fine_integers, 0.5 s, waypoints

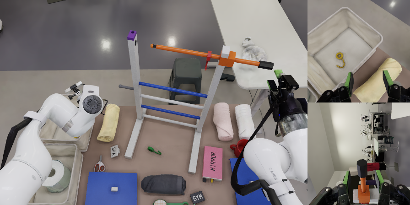R 510 -428 604, 100 2 -1, -1 1 -100, 53. L 622 312 253, 49 33 -81, 68 -72 12, 61. Camera 3 -10 1233, 55 0 -84, -1 -100 0
50990,-42829,60408,-12220,12054,-11791,5320,62168,31247,25270,-26545,-11214,-9193,6051

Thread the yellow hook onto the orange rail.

50966,-42836,60411,-12209,12071,-11804,5414,60354,42407,13080,-25440,-14477,-5149,6029
